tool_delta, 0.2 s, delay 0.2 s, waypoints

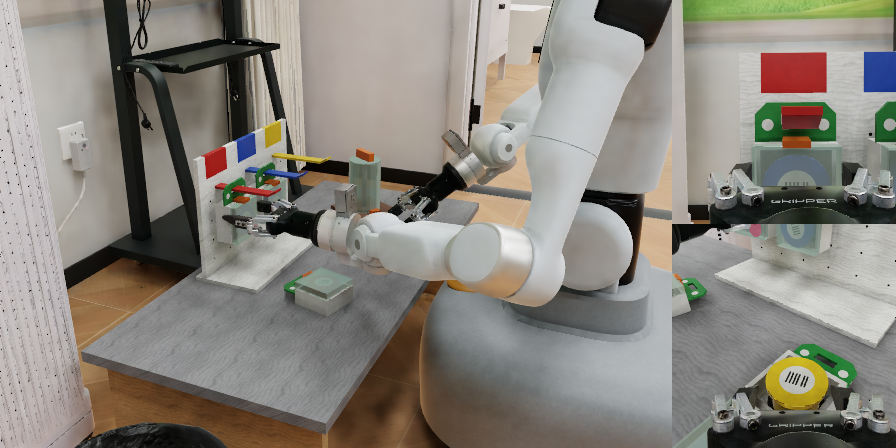R 113 573 1351, -79 58 -20, -24 -1 97, 69. L -193 475 1207, -91 -4 40, 40 0 92, 76. Camera 877, 0 38 92, 100 0 0

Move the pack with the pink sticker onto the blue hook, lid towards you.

R514500480500502500501 L502500487501500500486
